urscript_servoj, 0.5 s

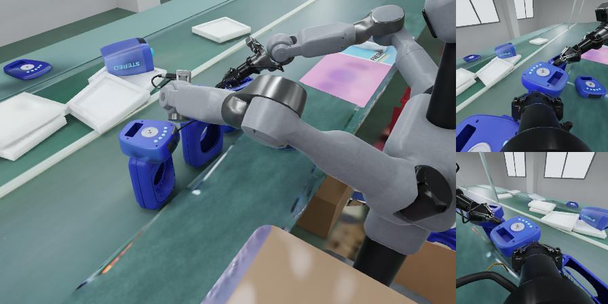R joints -128 -48 88 80 103 -22 -9, 729 -96 232, 63 53 -57, 65 -76 1, 0. L joints 117 65 -64 -69 -111 11 33, 719 66 234, 47 -61 -63, -82 -57 -6, 0. Camera 43 823 888, 43 -64 -64, -83 -56 1
servoj([-2.2319, -0.8449, 1.5415, 1.3936, 1.7997, -0.3830, -0.1567]) # right
rq_move(255) # right
servoj([2.0334, 1.1305, -1.1135, -1.2088, -1.9429, 0.1866, 0.5689]) # left
rq_move(255) # left

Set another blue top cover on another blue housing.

servoj([-2.2235, -0.8319, 1.5269, 1.3858, 1.7945, -0.3865, -0.1834]) # right
servoj([2.0339, 1.1109, -1.1027, -1.2110, -1.9248, 0.1716, 0.5896]) # left
